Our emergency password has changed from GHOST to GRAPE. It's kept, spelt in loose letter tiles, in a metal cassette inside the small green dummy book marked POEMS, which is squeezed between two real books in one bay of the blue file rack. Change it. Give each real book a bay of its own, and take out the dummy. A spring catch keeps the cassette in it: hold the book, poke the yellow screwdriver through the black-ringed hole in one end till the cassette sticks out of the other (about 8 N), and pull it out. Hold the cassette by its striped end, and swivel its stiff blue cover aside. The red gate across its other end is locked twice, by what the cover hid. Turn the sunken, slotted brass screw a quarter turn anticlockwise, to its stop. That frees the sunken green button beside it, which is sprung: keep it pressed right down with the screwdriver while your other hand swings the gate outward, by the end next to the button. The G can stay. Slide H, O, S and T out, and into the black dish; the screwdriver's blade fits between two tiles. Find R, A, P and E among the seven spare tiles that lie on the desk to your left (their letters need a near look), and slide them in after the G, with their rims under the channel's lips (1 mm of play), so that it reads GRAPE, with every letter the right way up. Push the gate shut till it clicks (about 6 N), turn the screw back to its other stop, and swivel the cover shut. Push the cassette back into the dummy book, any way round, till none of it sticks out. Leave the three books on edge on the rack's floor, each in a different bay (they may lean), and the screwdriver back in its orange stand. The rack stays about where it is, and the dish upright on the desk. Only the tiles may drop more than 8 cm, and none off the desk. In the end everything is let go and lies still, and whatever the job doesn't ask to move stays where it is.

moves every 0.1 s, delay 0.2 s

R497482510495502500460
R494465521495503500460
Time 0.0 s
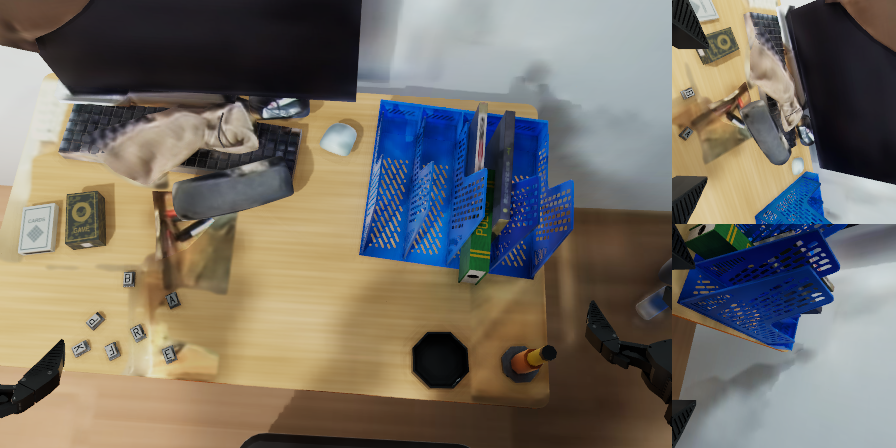C571 R608720303488556582598496518108e594710181 L405694287532559574592500460108e413696178

R493462522501500498460e545495549
R496480511499500499460e546481515
R504475508493504499471e580454534
R503477508493505500481e574453531
R499456515490506500491e599418541
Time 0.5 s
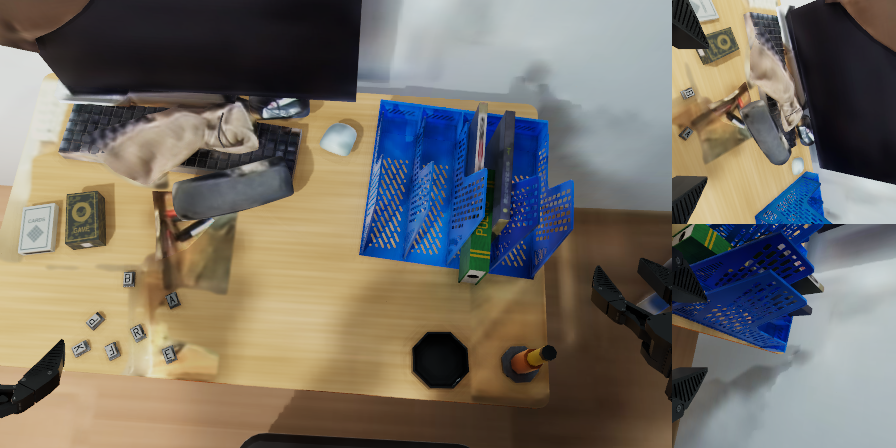C571 R605713309489562578599497516050e610707196 L405694287532559574592500460108e413696178

R494443523487508501500e609387552
R491438528482511502500e606359564
R491447529478515502500e592338568
R496462525476517501500e567351566
R516480517477519497500e538384553
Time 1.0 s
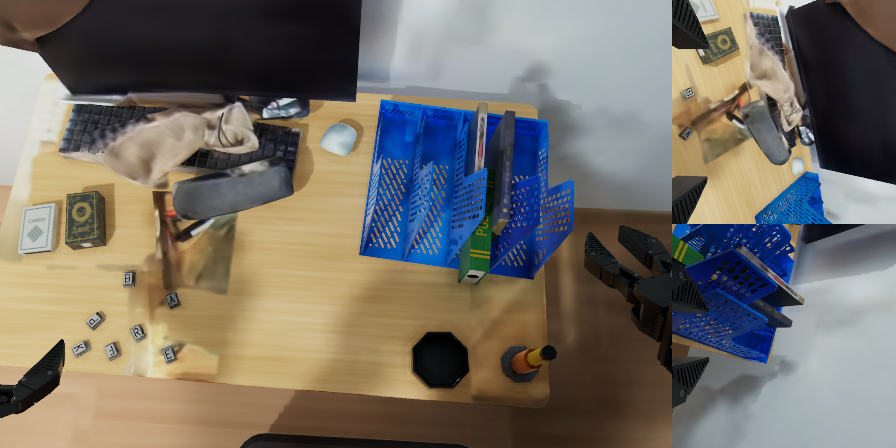C571 R596701319485563576598498521042e630690206 L405694287532559574592500460108e413696178

R528491514482519495500e511438544
R514492521487515496500e489487551
R486492529492507499500
R470493529495502501500
R471495528495502501500
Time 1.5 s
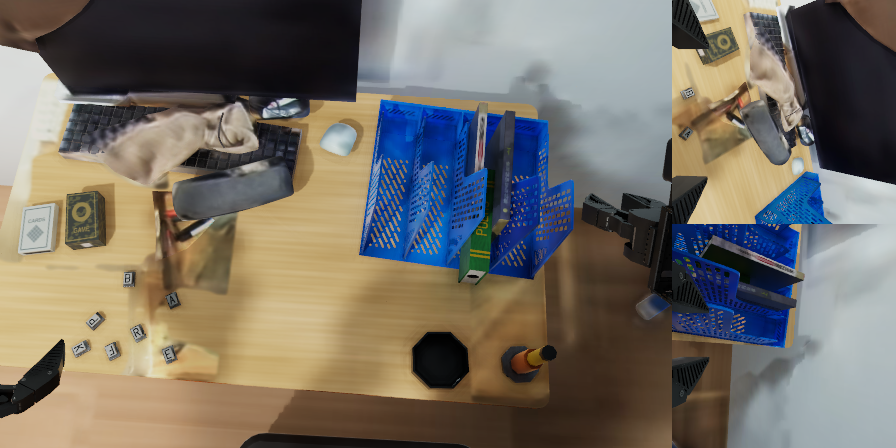C571 R595694329500581559600500501041e642661231 L405694287532559574592500460108e413696178

R473497528494502501500e476490542
R473498527494502501500e477483538
R477496527494503499500
R475497526493503499500
R474498526494503500500
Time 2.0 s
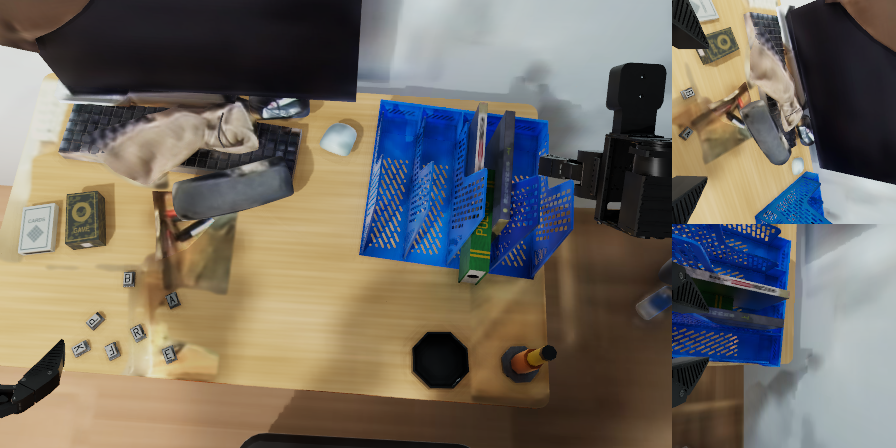C571 R581693344502588548600501495041e627660256 L405694287532559574592500460108e413696178

R475501526494503500500e470479529
R476503526493504500500e468477528
R480503522494503500500
R483512519495503500500
R485521517496502500500
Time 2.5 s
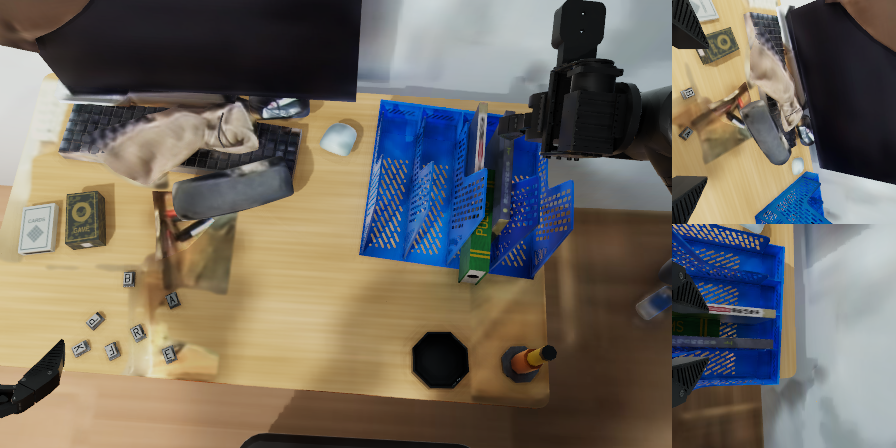C571 R570694357504593537599500489041e612653271 L405694287532559574592500460108e413696178

R487523514496502500500e480488510
R492520510497502500500e487487507
R499515508
R498514505498501499500
R496512503
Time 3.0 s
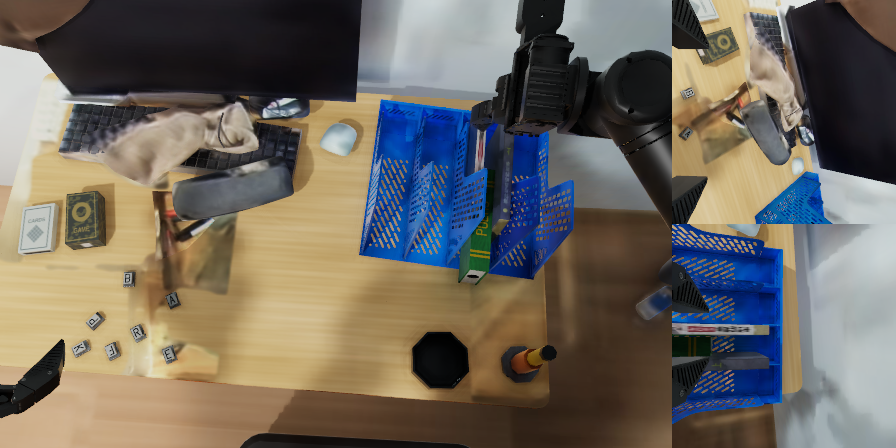C571 R564704363504595532599500486041e603649277 L405694287532559574592500460108e413696178

R497510503
R498508502e497494502
R498508502499500500500e497493502
R501505503
R499505502
